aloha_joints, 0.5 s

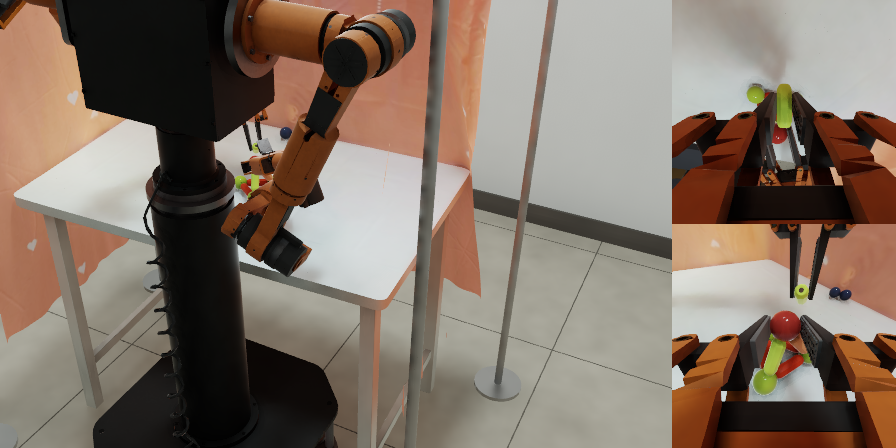R joints 86 -113 -93 -77 41 42 -87, 387 112 89, 56 69 -46, 80 -59 8, 34. L joints -116 -95 123 -89 -30 110 -83, 448 154 102, -16 -27 -95, 65 -75 11, 17. Camera -1054 -867 1056, 74 39 -55, 47 -88 0
[-2.019, -1.656, 2.151, -1.550, -0.524, 1.915, -1.449, 0.24, 1.507, -1.980, -1.619, -1.341, 0.710, 0.732, -1.510, 0.46]

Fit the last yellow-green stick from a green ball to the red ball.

[-2.010, -1.635, 2.007, -1.480, -0.652, 1.926, -1.495, 0.16, 1.507, -1.980, -1.619, -1.341, 0.710, 0.732, -1.510, 0.39]
